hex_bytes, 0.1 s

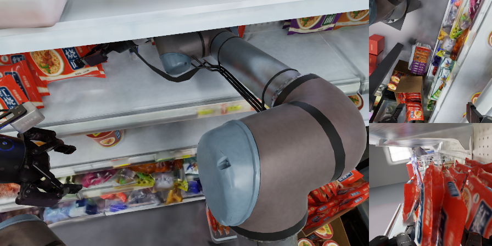R -324 398 503, -93 34 -16, -11 17 98, 63. L -244 409 158, 46 87 19, -39 0 92, 87. Camera 511, -3 84 55, 100 4 0

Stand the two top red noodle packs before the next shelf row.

80080A80C80D7E97F5B88800801805800800800000
